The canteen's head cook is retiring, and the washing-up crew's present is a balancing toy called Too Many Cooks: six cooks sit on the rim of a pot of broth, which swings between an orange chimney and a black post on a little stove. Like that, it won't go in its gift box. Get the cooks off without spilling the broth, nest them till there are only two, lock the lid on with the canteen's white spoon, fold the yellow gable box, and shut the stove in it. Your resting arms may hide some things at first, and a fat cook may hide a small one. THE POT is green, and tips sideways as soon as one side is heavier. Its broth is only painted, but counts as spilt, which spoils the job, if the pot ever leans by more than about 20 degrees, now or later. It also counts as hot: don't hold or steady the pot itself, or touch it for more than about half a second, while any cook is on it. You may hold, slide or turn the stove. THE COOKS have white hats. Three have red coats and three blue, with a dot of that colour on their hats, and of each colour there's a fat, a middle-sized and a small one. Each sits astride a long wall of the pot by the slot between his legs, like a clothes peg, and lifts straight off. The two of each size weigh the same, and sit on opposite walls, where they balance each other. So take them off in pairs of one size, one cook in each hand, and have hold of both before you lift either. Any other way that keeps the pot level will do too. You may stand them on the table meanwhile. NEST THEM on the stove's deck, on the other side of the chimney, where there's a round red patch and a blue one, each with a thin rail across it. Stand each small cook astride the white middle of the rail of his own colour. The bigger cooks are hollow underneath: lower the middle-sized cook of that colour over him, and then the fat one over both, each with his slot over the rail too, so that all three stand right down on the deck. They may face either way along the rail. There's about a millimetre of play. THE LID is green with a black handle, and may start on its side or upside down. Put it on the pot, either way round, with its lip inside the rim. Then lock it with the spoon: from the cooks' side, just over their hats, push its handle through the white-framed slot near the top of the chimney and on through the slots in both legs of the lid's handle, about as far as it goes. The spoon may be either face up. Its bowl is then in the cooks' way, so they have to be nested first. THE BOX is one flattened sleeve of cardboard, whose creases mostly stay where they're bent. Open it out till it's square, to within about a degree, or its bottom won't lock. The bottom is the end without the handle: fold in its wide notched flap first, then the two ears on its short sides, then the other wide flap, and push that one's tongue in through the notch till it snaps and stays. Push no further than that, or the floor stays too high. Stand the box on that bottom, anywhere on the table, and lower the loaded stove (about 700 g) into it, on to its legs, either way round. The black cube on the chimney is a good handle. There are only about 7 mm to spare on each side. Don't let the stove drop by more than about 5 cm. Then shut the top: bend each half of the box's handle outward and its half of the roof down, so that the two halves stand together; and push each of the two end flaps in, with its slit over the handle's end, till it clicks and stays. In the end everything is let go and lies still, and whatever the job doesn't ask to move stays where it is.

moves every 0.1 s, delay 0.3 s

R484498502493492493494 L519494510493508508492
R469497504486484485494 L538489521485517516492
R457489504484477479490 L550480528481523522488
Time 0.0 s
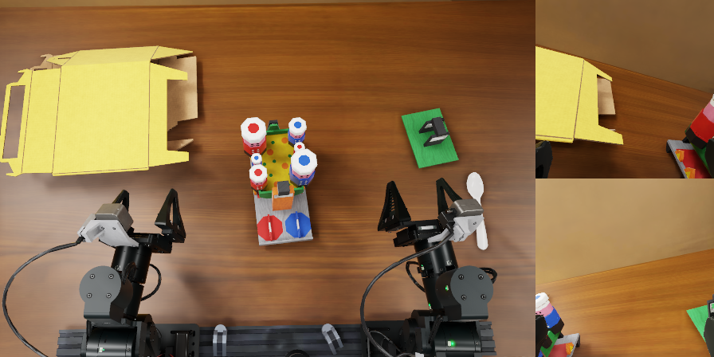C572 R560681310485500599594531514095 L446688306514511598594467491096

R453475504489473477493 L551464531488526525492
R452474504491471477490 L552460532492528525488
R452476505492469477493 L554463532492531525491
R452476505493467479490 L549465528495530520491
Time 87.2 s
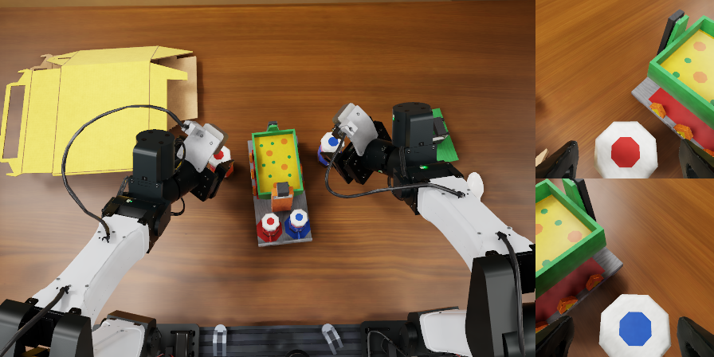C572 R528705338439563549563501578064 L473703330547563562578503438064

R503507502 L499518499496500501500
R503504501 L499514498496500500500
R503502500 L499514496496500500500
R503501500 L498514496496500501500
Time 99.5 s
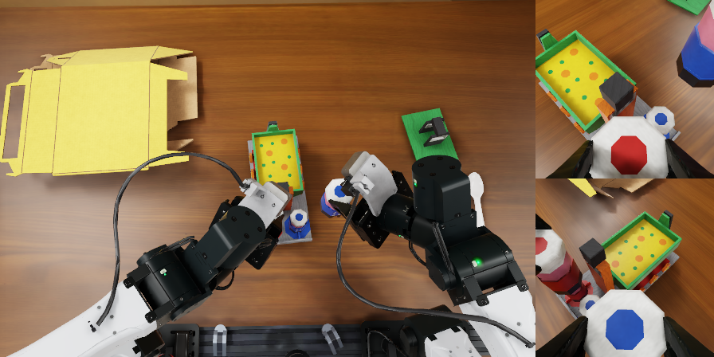C572 R526676304439563548563502578045 L498686297546567558578501437044

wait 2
L501504501499500502490
L501507501498500503490
L501510501
L500513500
L500514500500501501490
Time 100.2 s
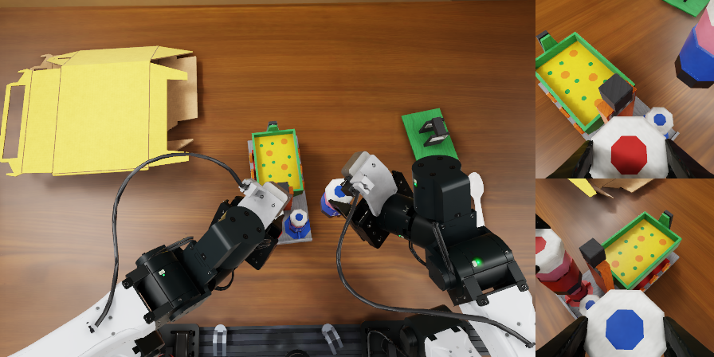C572 R526676304439563548563502578045 L498686297547567558578500437044

L499516499
L499512499
L499509499
L500507500
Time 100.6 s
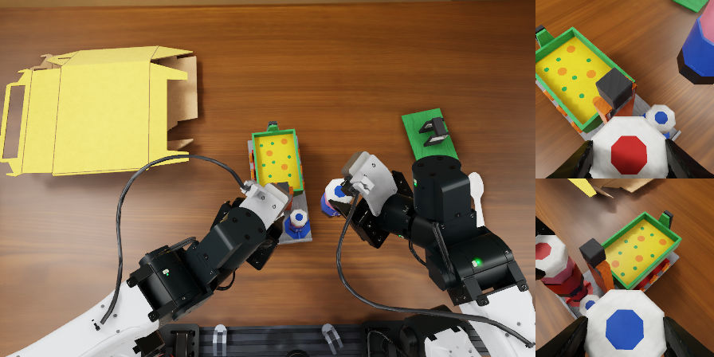C572 R526676304439563548563502578045 L498689297547567558578500437044

L499508500
L499509500501500501490
L500510500
L499509500
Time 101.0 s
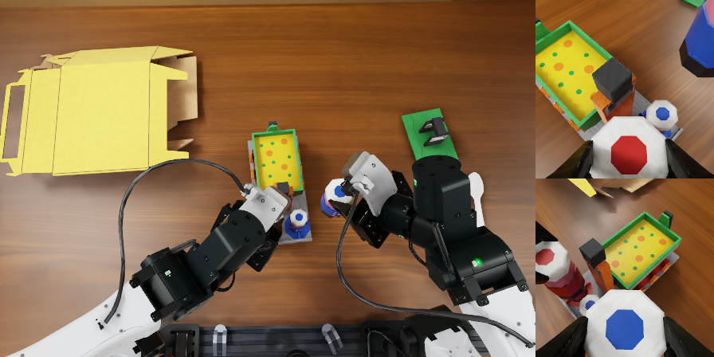C572 R526676304439563548563502578044 L498691297547567558577500437044

L500506500
L500504500
L500504500
L500503500
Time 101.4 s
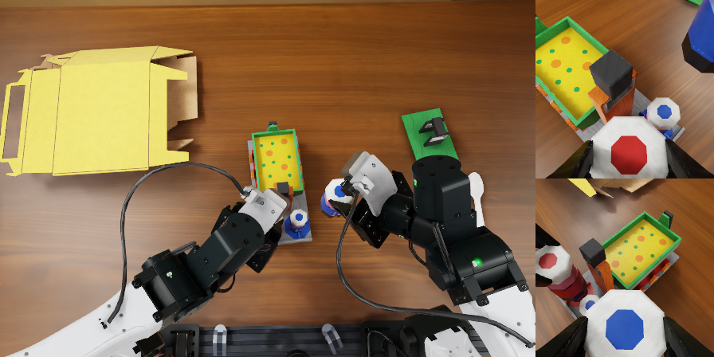C572 R526676304439563548563502578045 L498693297547566558577500437044

L500503500
L500503500
L500503500
L500503500
L500502500
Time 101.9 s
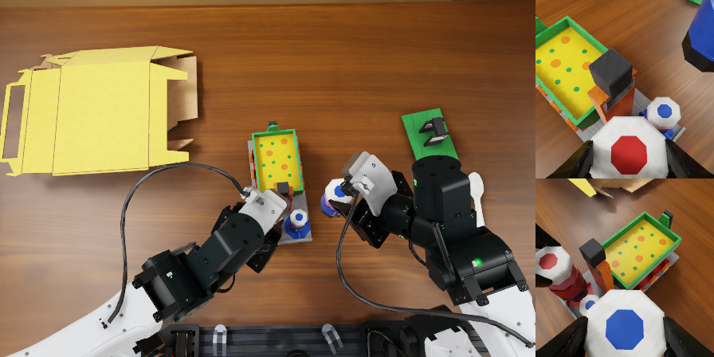C572 R526676304439563548563502578044 L498693297547566558577501436044

hold
hold
hold
L500505500500500499490
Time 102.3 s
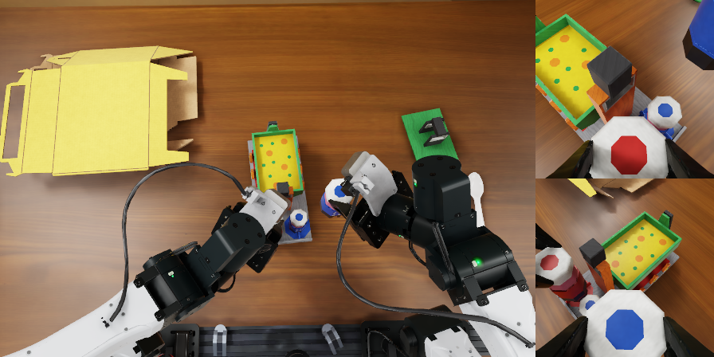C572 R526676304439563548563502578044 L498694297547567558577501436044

L500509500
L499513500501499499490
L499513500
L499508500
L499507501
L500505502
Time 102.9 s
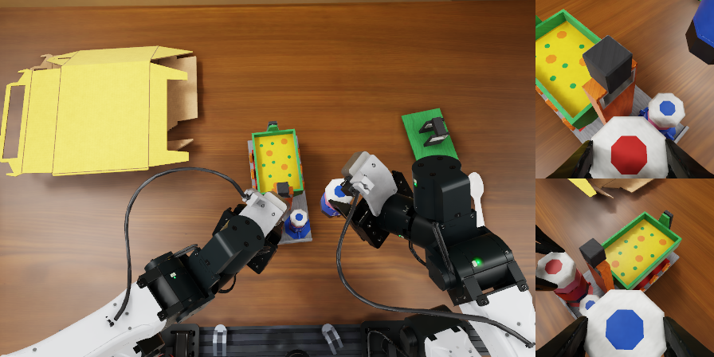C572 R526676304439563548563502578044 L498697297548566558577501436044

L499505501
L498505501
L499505501
L499506501
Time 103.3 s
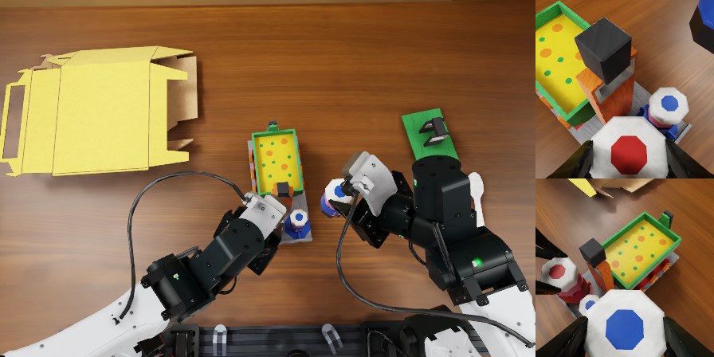C572 R526676304439563548563502578044 L498700297548566558577501436044

L499506501
L499504501
L499502501
L499502501
